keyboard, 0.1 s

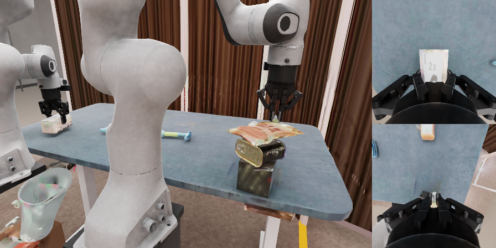R 273 209 663, 0 100 2, 98 1 -22, 10. L -604 339 1009, 1 100 -1, 98 -2 -19, 60. Camera 393, 0 33 94, 100 0 0

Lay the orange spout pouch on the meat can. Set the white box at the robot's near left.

R> x10 L> x40
